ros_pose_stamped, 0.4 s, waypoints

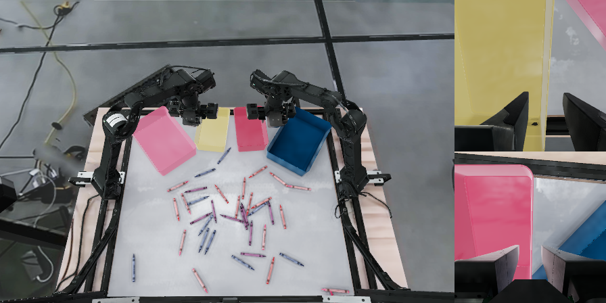R 277 -155 96, -1 8 -100, 9 -99 -8, 27. L 281 129 99, -1 -8 -100, 12 99 -8, 27. Camera -296 10 1036, 42 0 -91, -1 -100 0
right_pose: {position: {x: 0.2773, y: -0.1548, z: 0.0960}, orientation: {x: -0.998, y: -0.044, z: 0.001, w: 0.042}}
right_gripper: {position: 0.0268}
left_pose: {position: {x: 0.2809, y: 0.1294, z: 0.0985}, orientation: {x: -0.060, y: -0.997, z: 0.038, w: 0.001}}
left_gripper: {position: 0.0269}

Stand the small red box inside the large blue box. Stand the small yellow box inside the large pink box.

right_pose: {position: {x: 0.2792, y: -0.1497, z: 0.0731}, orientation: {x: -0.998, y: -0.048, z: -0.003, w: 0.039}}
right_gripper: {position: 0.0256}
left_pose: {position: {x: 0.2817, y: 0.1277, z: 0.0738}, orientation: {x: -0.067, y: -0.997, z: 0.038, w: -0.001}}
left_gripper: {position: 0.0260}
